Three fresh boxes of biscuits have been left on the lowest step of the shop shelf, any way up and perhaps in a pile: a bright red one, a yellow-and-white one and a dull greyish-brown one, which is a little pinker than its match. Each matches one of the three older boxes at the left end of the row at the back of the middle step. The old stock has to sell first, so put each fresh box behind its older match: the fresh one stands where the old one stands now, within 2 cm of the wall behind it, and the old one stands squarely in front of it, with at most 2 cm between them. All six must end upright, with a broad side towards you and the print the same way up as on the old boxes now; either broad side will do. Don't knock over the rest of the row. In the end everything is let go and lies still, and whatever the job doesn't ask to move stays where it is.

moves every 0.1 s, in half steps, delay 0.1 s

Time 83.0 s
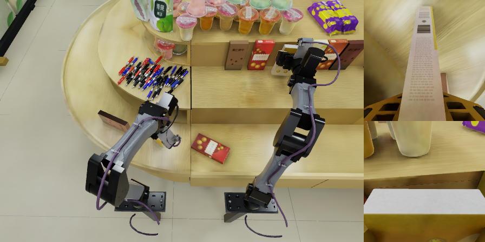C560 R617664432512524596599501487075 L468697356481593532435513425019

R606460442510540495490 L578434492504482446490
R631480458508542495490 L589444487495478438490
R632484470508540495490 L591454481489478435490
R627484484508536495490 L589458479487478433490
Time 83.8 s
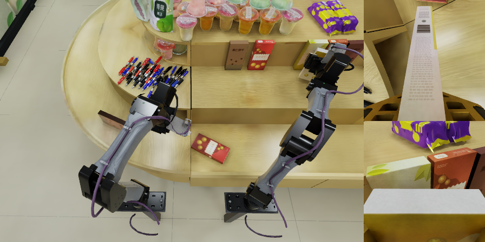C560 R648663423539521589591500460075 L486683355519592533465538414019

R512474495506506496490 L594438503498478422490
R508478495506506496490 L595432505502478420490
R506482496504506496490 L595432505502478418490
R506482496504506496490 L593434505502480418490
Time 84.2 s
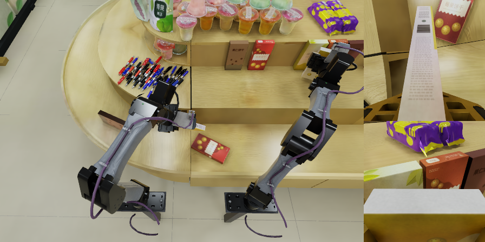C560 R650662423541520589591500459075 L496680355541585533488540409019

R506484496504506496490 L593430507504480417490
R508482495504506496490 L597424509506482417490
R508484495504506496490 L599416508506482417490
R508484493504506496490 L597410511508482415490
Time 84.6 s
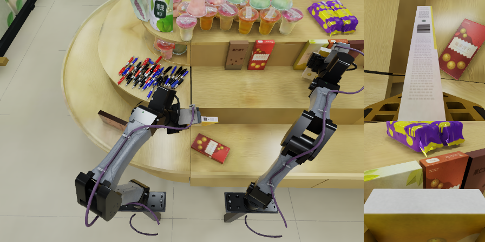C560 R650662423541520589591500458075 L505678356559572537513537408019

R508484495504506496490 L595404513508482415490
R506484496504506496490 L591402513510482417490
R506482496504506496490 L590400519512484419490
R508484495504506496490 L584402524514484421490
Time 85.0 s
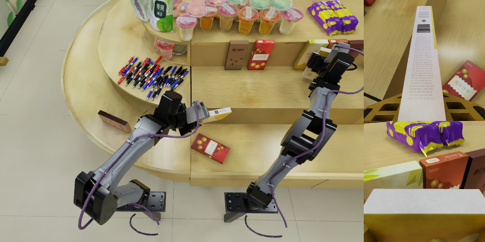C560 R650662423541520589591500458075 L517676357572555543533527410019

R508484493504506496490 L571414535514482427490
R508482493504506496490 L559426544515482431490
R506482496504506496490 L548446550513484437490
R506484496504506496490 L538458551513484439490
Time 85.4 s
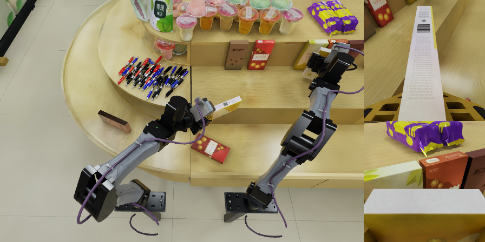C560 R650662423541520589591500458075 L527675362579534550548514414019

R506482496504506496490 L527456544516488445490
R508482493504506496490 L521448539520490448490
R508482493504506496490 L514434525523494456490
R508484495504506496490 L511426511523498464490
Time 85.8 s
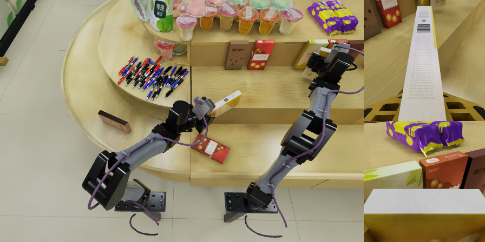C560 R650662422541520589591500458075 L530680367580525554555505417019

R506484496504506496490 L506426504522500472490
R506482496504506496490 L504434500518500477490
R508484495504506496490 L504444500517500481490
R508482493504506496490 L504448498515500483490
